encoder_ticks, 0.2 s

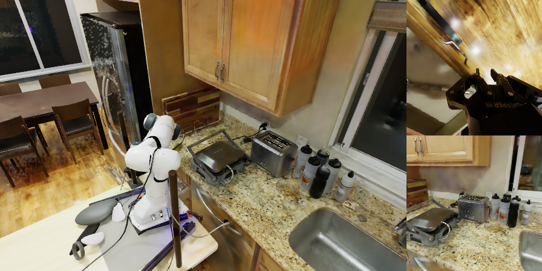R joints 47 80 28 -93 -57 155 62, 60 554 -221, -18 -1 -98, -72 68 12, 36. Camera -319 -803 1060, 51 67 -55, 80 -60 0
2582,2958,2370,987,1400,3814,2754,36

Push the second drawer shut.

2582,2965,2368,1042,1367,3748,2593,36
